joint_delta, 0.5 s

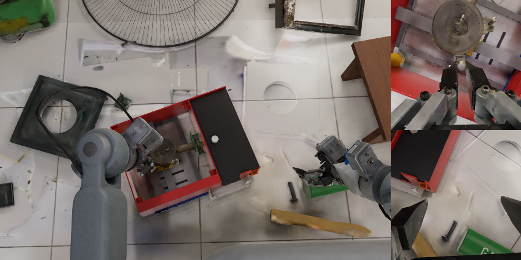R joints -20 12 -65 119 61 -17 12, 333 -207 213, 43 36 -83, 67 -75 2, 84. L joints 72 -85 -31 -105 70 43 83, 351 177 136, 18 -19 -97, -73 -68 0, 10. Camera 105 62 1183, 30 -1 -96, -2 -100 0

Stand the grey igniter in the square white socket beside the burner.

R500500500500500500500501 L502497495508498497495490
